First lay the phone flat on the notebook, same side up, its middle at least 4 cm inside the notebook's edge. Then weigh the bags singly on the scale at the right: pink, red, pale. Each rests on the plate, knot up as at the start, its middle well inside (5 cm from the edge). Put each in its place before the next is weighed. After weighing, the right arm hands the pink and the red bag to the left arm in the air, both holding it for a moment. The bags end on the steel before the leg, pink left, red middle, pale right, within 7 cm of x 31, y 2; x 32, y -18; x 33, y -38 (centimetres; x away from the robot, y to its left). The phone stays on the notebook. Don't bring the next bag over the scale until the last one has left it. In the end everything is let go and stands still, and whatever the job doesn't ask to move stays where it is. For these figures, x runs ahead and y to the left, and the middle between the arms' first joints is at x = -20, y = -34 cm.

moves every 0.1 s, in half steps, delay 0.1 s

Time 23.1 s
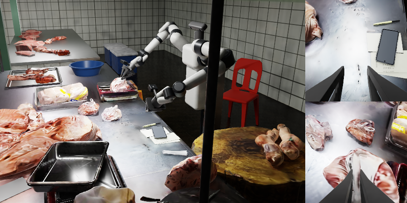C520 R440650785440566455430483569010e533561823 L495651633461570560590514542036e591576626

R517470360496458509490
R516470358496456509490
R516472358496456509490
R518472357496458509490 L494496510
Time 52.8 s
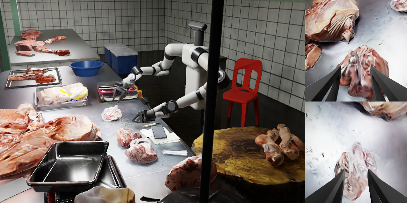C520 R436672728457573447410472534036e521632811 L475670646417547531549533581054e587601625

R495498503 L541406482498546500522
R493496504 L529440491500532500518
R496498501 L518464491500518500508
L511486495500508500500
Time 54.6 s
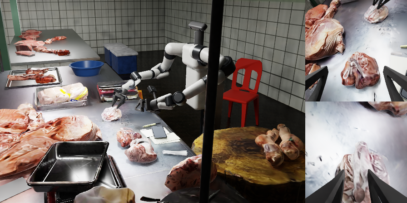C520 R434682725456574449411473537036e519635806 L483653643430547554570534562088e592585624

R494508493500502502464
R497502495500502502464
R498498499500500500478
R500500498500500500489
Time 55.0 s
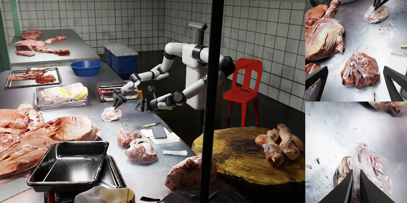C520 R433684724455573449412473538010e519636805 L483653643430547554570534562088e592585624

R500500500500500500490
R500500500500500500490
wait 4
R500486500
R500472500
R501440504
R499404502
R496364507498498507490
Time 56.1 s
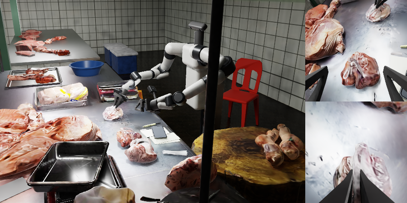C520 R435680725457575450411475539010e519635806 L483653643430547554570534562089e592585624

R498346515498500507490
R496374557499510504490
R490408591501520504490
R488462625502528501490e540488546
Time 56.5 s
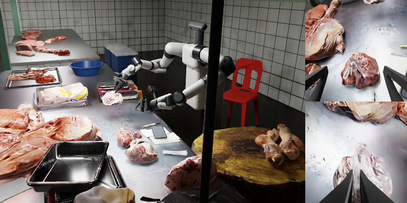C520 R433654733452573451414473544010e518629811 L483653643430547554570534562089e592585624

R491496630502530500490e551502541
R489506630502532500490
R486500633502532501490
R483496632500532502490
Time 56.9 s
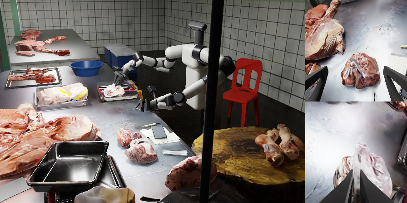C520 R431652760443574465426473562010e527629818 L483653643430547554570534562089e592585624

R485500631500532500490
R485502631500532500490
R483496632500532502490
R480492635500532502490
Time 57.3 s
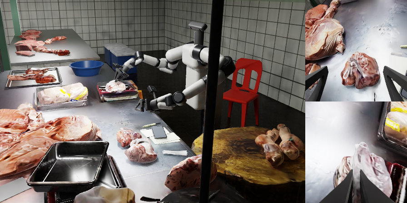C520 R427653791436574481445473579010e535632820 L483653643430547554570534562089e592585624

R478490637500532502490
R478486635501532504490
R476482636501534506490
R474480634501532506490
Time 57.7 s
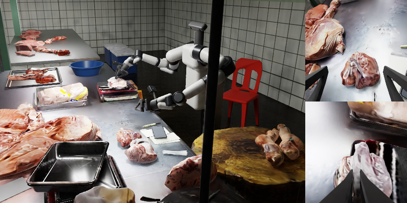C520 R425655816434575494463475589010e537632820 L483653643430547554570534562089e592585624

R472476635503532505490
R471474631506530507490
R471474623506528509490
R476498576506516507490
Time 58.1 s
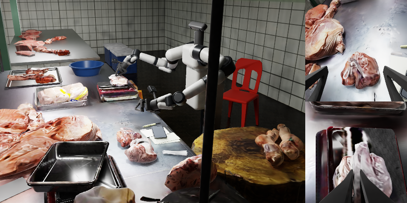C520 R422657845436576510487475596010e533631820 L483653643430547554570534562089e592585624

R482516535506508507490
R484516504501500506490
R489508505
R490496502
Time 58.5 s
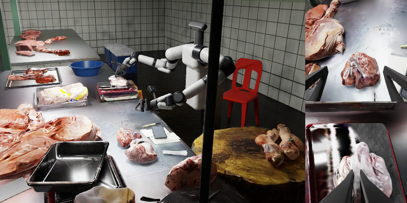C520 R420662849435574513490474596010e531631819 L483653643430547554570534562089e592585624

R492492502
R494492501503500503526
R494490501503500503526
R494492501502500501522
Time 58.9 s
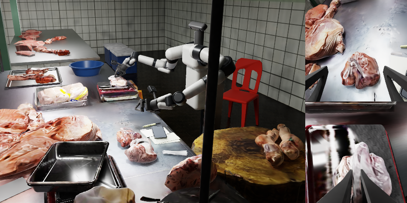C520 R420662849434574514490473596022e531631819 L483653643430547554570534562089e592585624

R496494501
R498496500
hold
hold
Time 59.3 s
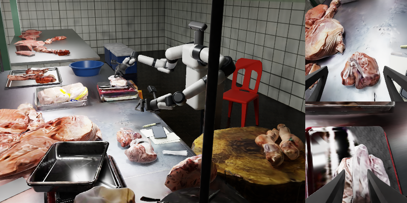C520 R419661849433573514490473596034e531631819 L483653643430547554570534562089e592585624

R502490500
R506482499
R514466497
R517450494
R516462490
R512478491
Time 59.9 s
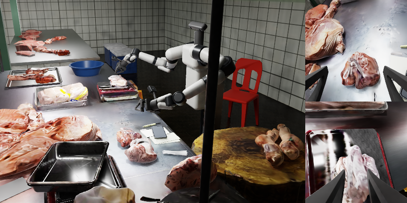C520 R421652850433572517492471595034e532630820 L483653643430547554570534562089e592585624

R508498492
R504504493
R502504493
R502504493
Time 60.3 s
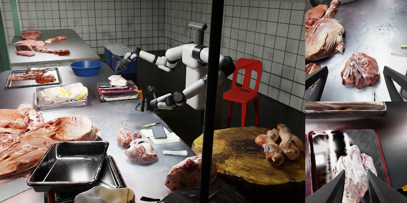C520 R422650850433572517492471595034e533629821 L483653643430547554570534562089e592585624

R502504491
R501502496
hold
hold
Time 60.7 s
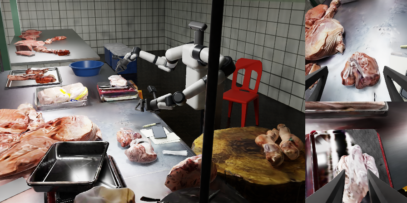C520 R422651849433573515491472596034e533630820 L483653643430547554570534562089e592585624

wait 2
R498514500498502500500
R498530499496502499500
R491542498
R486548501
R481536505
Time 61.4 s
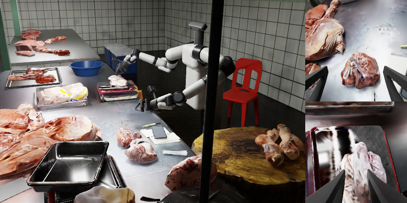C520 R422659848435575513490475596034e532631819 L483653643430547554570534562089e592585624

R481526507
R487510507501502504465
R493502506501502504465
R497498505502502501478
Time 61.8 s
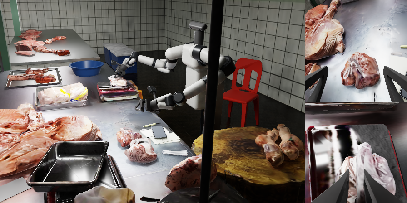C520 R420662848434574512490476597016e531631818 L483653643430547554570534562089e592585624

R497500503502500501489
R496500501502500501490
R496500501502500501490
hold
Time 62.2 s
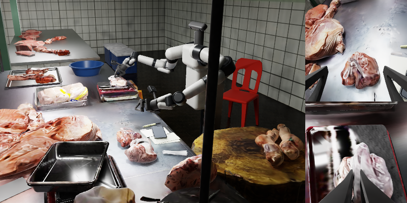C520 R419662848434574513491475596010e531632818 L483653643430547554570534562089e592585624

hold
hold
hold
R502486500
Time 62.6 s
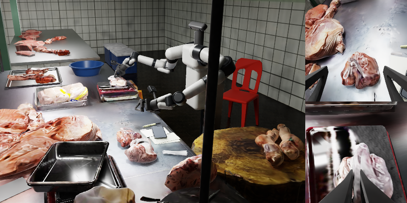C520 R419662848434574513491475596010e531631818 L483653643430547554570534562089e592585624

R502472500
R507450478500496498490
R507424453500490500490
R504430406501478506490
R508454376501472506490
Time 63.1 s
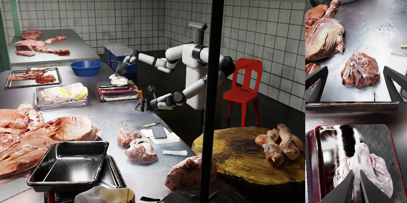C520 R422656843435575511488475596010e532631819 L483653643430547554570534562089e592585624

R521492359498468500490
R525502362498470499490
R522498363500470500490
R517488360501470504490
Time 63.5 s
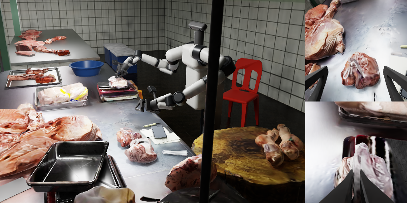C520 R425655815434575497468475591010e536634819 L483653643430547554570534562089e592585624

R518490364501470504490
R519494368500472502490
R517492368501472504490
R516488366501470506490
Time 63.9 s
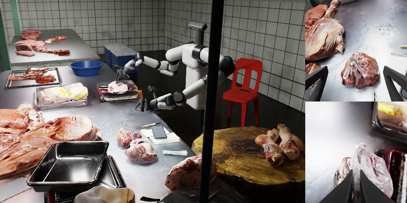C520 R430658788437576483449476583010e536637817 L483653643430547554570534562089e592585624

R514490367500470506490
R514492367499470504490
R512492367500472506490
R508490368502472508490
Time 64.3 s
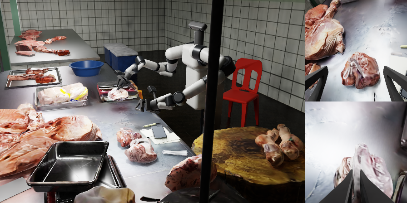C520 R435662760443576470432478570010e531637814 L483653643430547554570534562089e592585624

R507490370500472510490e444476481
R505492371498472509490e441472478
R506496375500474508490
R506498373500472508490
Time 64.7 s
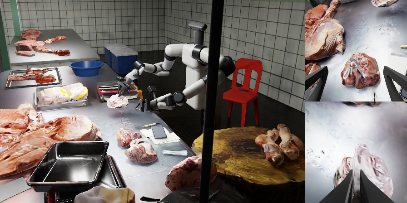C520 R440666733450576459420477555010e521634809 L483653643430547554570534562089e592585624

R502494368498472509490
R502492366498472509490
R505494363498472507490
R508496360495472505490
